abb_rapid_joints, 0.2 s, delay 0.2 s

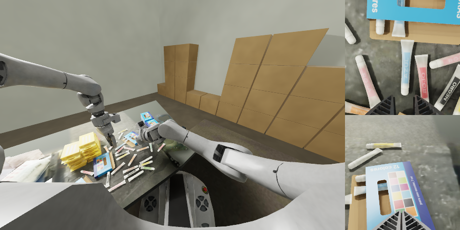R joints -45 -2 -61 -87 55 -50 -30, 303 283 33, 55 54 -63, 70 -71 0, 0. L joints -37 58 143 -88 -83 63 -23, 221 420 52, 0 0 -100, -50 -86 0, 21. Base. Camera -238 25 554, 86 0 -51, 0 -100 0
T_ROB_R: MoveAbsJ [-45.3,-1.8,-61.0,-87.0,54.8,-50.0,-30.2], vmax, fine, tool0;
T_ROB_R: g_MoveTo 0.0;
T_ROB_L: MoveAbsJ [-36.6,57.8,143.0,-88.3,-82.6,63.0,-23.3], vmax, fine, tool0;
T_ROB_L: g_MoveTo 21.2;
Set_base [0.0,0.0,0.0];

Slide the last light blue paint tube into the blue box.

T_ROB_R: MoveAbsJ [-45.2,-1.8,-61.0,-86.8,55.0,-50.5,-30.2], vmax, fine, tool0;
T_ROB_L: MoveAbsJ [-35.2,57.2,143.0,-87.9,-81.9,61.3,-23.9], vmax, fine, tool0;
T_ROB_L: g_MoveTo 22.6;
Set_base [-0.1,0.1,0.0];
